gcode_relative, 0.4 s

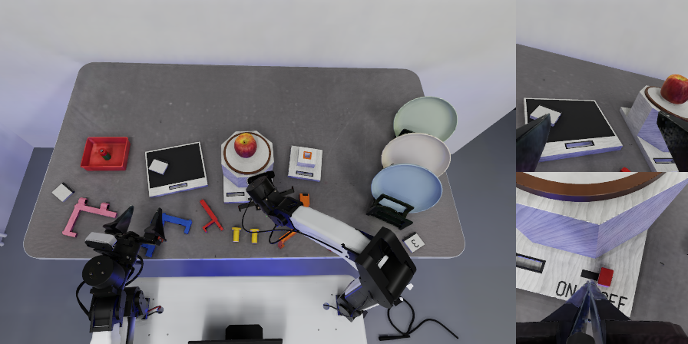R 324 -52 58, 55 15 -82, 30 -95 2, 0. L 229 258 182, 97 -23 -11, -18 -93 33, 86. Camera -1 -6 942, 41 -4 -91, -2 -100 3

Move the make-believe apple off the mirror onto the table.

T1 G91 G1 X36.9 Y14.6 Z80.1 A0.3 B-2.2 C6.3 S0.0
